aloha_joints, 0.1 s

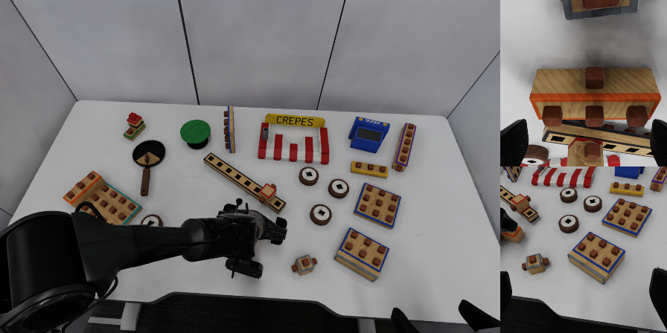R joints 2 -1 -26 11 64 -5, 103 -263 227, 82 21 -53, 19 -98 -10, 99. L joints -57 111 -64 48 31 99, 300 -2 58, 50 -12 -86, 22 98 -1, 88. Camera 20 -8 695, 56 4 -83, 7 -100 0
[-0.990, 1.941, -1.112, 0.830, 0.543, 1.727, 0.88, 0.037, -0.015, -0.451, 0.191, 1.125, -0.095, 1.00]

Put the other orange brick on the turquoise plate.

[-0.975, 1.976, -1.121, 0.846, 0.531, 1.710, 0.89, 0.037, -0.015, -0.451, 0.191, 1.125, -0.095, 1.00]
